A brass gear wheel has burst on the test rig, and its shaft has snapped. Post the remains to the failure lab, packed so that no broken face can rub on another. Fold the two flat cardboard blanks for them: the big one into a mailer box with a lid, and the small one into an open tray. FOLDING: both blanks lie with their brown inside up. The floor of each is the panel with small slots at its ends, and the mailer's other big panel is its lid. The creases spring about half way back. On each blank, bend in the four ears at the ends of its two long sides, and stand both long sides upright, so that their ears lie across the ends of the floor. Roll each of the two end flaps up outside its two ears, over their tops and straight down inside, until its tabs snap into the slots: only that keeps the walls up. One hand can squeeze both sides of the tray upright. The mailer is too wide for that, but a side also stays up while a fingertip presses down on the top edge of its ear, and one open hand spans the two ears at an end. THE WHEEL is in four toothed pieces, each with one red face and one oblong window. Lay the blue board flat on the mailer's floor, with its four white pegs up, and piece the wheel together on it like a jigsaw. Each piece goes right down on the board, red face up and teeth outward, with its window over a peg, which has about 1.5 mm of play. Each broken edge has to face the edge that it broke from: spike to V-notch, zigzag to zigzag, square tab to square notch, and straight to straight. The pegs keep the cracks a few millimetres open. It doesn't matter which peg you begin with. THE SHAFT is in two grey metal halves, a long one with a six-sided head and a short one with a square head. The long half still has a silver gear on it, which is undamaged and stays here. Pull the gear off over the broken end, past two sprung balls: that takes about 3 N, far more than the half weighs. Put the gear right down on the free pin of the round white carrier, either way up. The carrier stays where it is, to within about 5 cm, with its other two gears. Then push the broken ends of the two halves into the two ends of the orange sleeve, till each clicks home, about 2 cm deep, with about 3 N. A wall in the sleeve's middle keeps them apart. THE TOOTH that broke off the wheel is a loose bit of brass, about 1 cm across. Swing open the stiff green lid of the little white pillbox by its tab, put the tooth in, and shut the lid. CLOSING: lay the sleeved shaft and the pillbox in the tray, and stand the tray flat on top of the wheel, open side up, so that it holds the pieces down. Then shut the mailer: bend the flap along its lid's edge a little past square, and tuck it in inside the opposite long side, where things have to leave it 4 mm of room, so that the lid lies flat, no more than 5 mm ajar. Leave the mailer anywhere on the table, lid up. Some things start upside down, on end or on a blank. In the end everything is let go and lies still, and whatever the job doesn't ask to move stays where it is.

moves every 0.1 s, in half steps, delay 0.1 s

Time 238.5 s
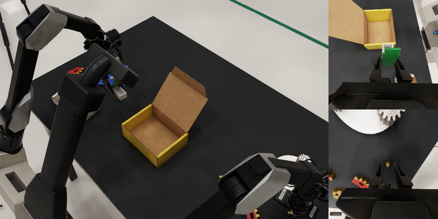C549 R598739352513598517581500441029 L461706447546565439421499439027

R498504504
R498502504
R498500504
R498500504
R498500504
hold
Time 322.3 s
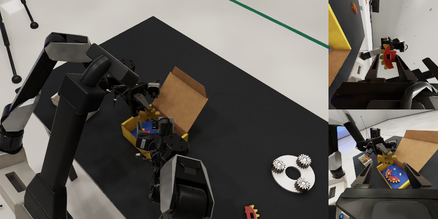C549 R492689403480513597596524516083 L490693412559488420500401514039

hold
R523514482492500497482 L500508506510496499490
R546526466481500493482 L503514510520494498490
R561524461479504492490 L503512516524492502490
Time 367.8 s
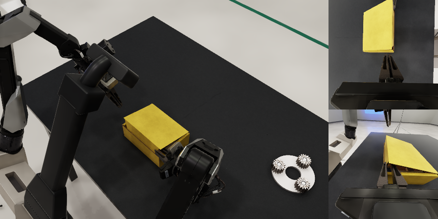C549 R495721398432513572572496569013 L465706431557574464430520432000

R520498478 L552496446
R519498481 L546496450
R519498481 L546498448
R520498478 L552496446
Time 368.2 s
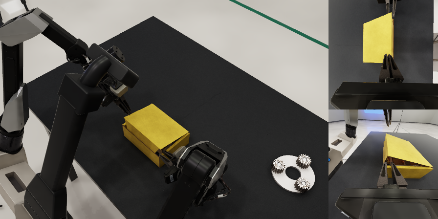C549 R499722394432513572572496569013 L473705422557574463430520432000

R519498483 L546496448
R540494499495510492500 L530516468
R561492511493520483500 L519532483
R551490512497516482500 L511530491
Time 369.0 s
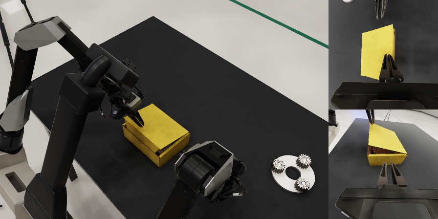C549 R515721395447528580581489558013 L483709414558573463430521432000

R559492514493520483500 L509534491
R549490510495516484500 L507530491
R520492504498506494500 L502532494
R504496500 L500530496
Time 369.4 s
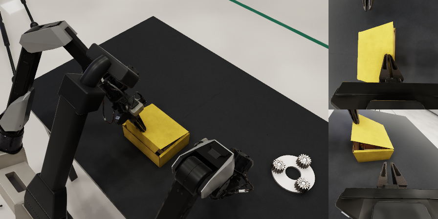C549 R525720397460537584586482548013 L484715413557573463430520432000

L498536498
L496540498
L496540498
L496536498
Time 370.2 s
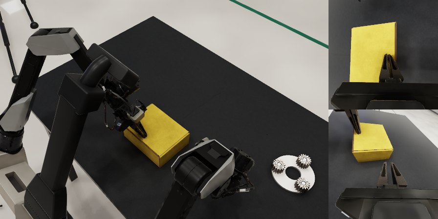C549 R526720397461537584586482548013 L485723412557573463430521432000

L498496498
L498490498
L498486498
L500482498
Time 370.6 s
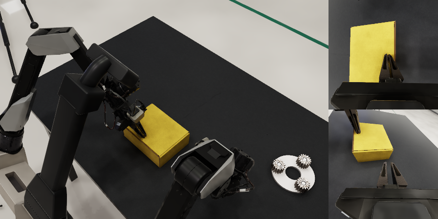C549 R526720397461537584586482548013 L484723412556574463429520432000

L504482498
L504486500
L504494500
L502496498
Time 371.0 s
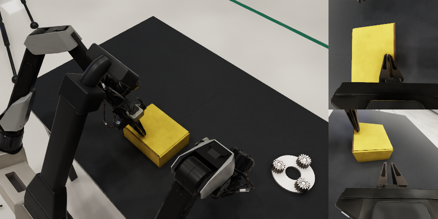C549 R526720397461537584586482548013 L484721412556574463429520433000

L502496498
L502496498
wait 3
R500500500500500500540 L487474509498498500540
R500500500500500500540 L473452518498498500540
R498500500500500500534 L472438524500500496540
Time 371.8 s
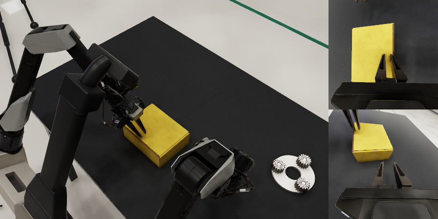C549 R526720397461537584586482548036 L482719413555575462429518432021

R498500500500500500514 L483452519500500496529
R498500500500500500505 L485462515500500498516
L485470513500500498506
L485470513
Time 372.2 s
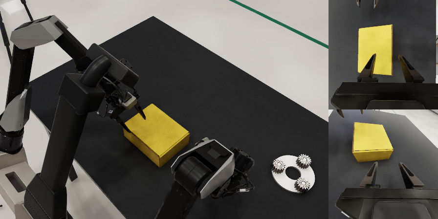C549 R526719397461537584586482548060 L478711415556574462429519432059

L489472513
L491478511
L493484509
L492486507
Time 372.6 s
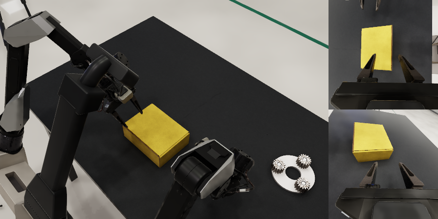C549 R526720397461537584586482548060 L476706417556573462429519432060

L492486507
L494486506
L494488506
L496492504
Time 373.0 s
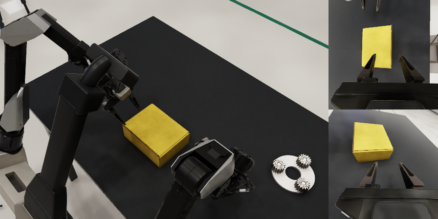C549 R526720397461537584586482548060 L474703418556573462429519432060

L498496502
L500500502
hold
hold
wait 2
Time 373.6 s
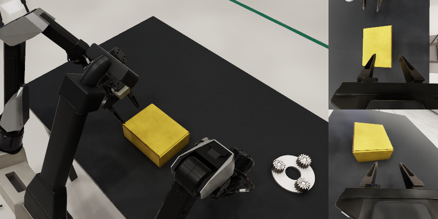C549 R526719397461537584586482548060 L474702419557573462430519432060

hold
hold
hold
hold
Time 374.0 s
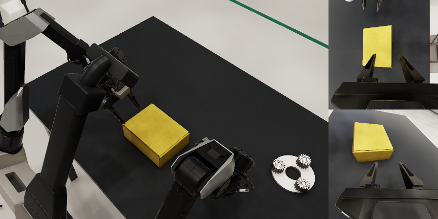C549 R526719397461537584586482548060 L474703419557573462429519432060

hold
hold
hold
hold
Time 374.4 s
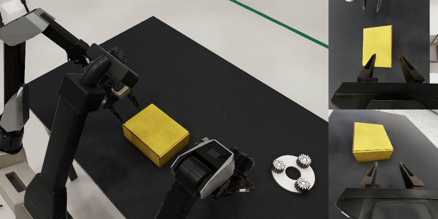C549 R526719397461537584586482548060 L474703419557573462429519432060

done
